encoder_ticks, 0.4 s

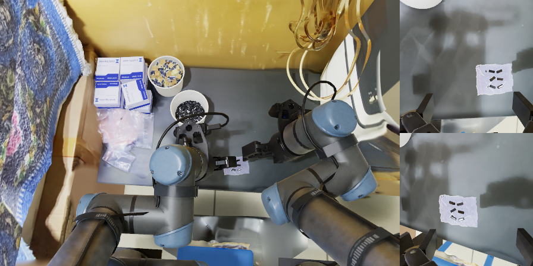R joints -61 -91 -147 -24 110 24, 326 -91 71, -5 37 -93, 10 -92 -37, 88. L joints -89 -80 -157 -19 75 -9, 302 31 72, 24 -26 -93, 10 -95 29, 88. Camera 74 31 1014, 32 4 -95, 6 -100 -2
1358,1018,379,1779,3302,2323,88,1038,1137,262,1834,2896,1943,88

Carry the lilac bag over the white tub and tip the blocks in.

1370,988,374,1818,3301,2333,45,1018,1079,281,1856,2889,1925,44
